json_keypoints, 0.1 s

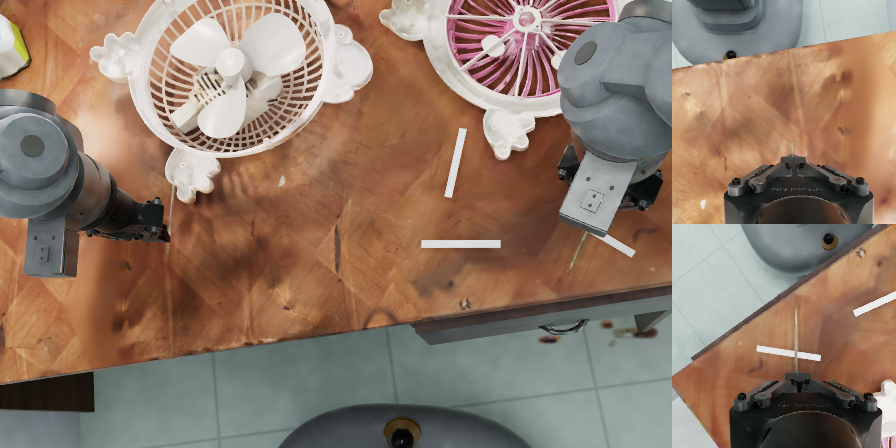R 385 -278 47, 0 0 -100, 41 91 0, 1. L 348 225 46, 0 0 -100, -2 100 0, 1. Camera 152 -196 868, 25 24 -94, 5 -97 -23
{"right": {"points": [385.3, -278.3, 167.3, 380.7, -288.2, 47.4, 389.3, -268.7, 47.3]}, "left": {"points": [348.4, 224.8, 165.6, 348.0, 235.3, 45.6, 348.5, 214.0, 45.6]}}

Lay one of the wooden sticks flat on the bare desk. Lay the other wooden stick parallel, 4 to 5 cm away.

{"right": {"points": [385.3, -272.1, 167.3, 380.7, -281.4, 47.3, 389.3, -263.3, 47.3]}, "left": {"points": [347.6, 224.7, 166.3, 347.2, 234.6, 46.3, 347.5, 214.6, 46.3]}}
